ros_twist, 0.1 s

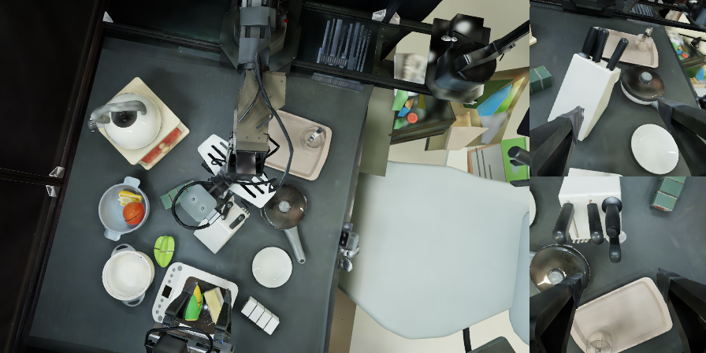R -20 -65 205, 17 25 -95, 84 -54 0, 63. L -19 146 200, -10 -93 -36, -97 1 25, 62. Camera -84 -18 895, 1 -11 -99, -98 -19 2

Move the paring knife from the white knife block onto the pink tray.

right_twist: {linear: {x: -0.008, y: 0.005, z: -0.082}, angular: {x: 0.00, y: 0.00, z: 0.14}}
right_gripper: {position: 0.038}
left_twist: {linear: {x: 0.000, y: 0.000, z: 0.000}, angular: {x: 0.00, y: 0.00, z: 0.00}}
left_gripper: {position: 0.062}
